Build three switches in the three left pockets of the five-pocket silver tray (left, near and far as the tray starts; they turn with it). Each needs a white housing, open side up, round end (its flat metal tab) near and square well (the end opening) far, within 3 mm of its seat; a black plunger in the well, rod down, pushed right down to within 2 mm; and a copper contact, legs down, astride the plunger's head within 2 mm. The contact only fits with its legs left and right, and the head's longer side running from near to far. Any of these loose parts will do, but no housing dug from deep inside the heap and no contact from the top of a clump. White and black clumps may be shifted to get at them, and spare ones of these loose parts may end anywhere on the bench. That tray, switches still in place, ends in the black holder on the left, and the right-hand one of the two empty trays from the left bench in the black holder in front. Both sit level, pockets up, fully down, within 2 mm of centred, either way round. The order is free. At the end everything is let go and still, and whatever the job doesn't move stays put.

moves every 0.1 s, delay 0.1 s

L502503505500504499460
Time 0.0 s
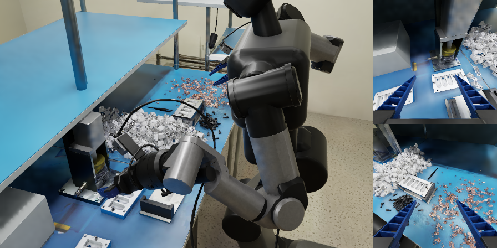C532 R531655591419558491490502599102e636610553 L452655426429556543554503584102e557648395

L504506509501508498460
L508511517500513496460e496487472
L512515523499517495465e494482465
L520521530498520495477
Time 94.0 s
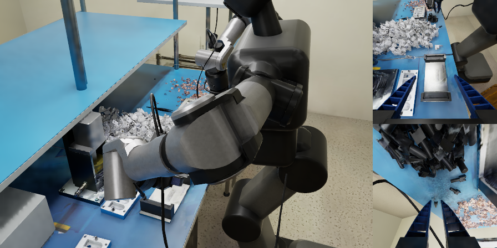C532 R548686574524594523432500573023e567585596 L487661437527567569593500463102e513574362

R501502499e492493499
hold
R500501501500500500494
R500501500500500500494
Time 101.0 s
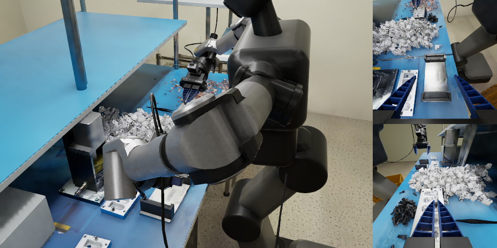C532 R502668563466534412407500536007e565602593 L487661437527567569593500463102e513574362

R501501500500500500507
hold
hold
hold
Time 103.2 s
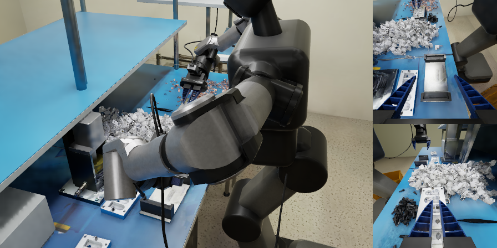C532 R502669561467540415407500536014e568597595 L487661437527567569593500463102e513574362

R500500500
hold
R497499502
R493499503
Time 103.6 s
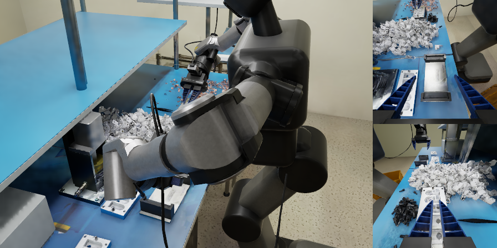C532 R503669561466540415407500537014e568597595 L487661437527567569593500463102e513574362

R493499502
R495499501
R497499501
R498499501
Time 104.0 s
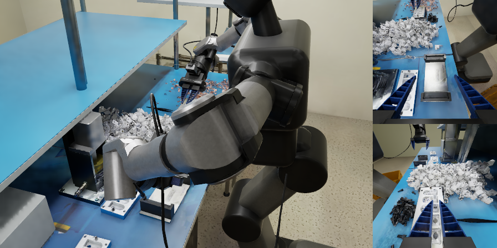C532 R501669562466540415407500537014e567598594 L487661437527567569593500463102e513574362

R498499501
R498499501
R499498503
R500498505
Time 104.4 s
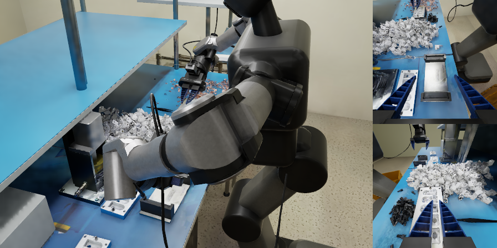C532 R501669563466540415407500537014e566598594 L487661437527567569593500463102e513574362

R501498508
R502498510
R501498509
R499498506
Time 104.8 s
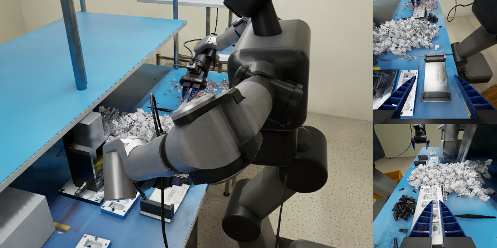C532 R502668566466540415407500537014e566599594 L487661437527567569593500463102e513574362

R499499502
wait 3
R499497501
R500494502
R500489503
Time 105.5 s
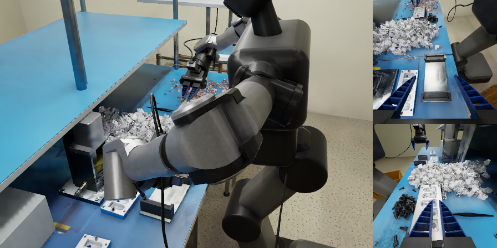C532 R502668567466540415407500537014e566598594 L487661437527567569593500463102e513574362

R501487503
R505492502502502492505
R510497501503504484505
R516499500505506479500
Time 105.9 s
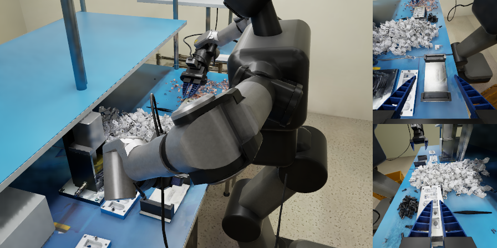C532 R504665568469546417409510540018e569592596 L487661437527567569593500463102e513574362

R520500500506508474500
R523498500507509472500
R523498500509510472500
R523499500510511474500
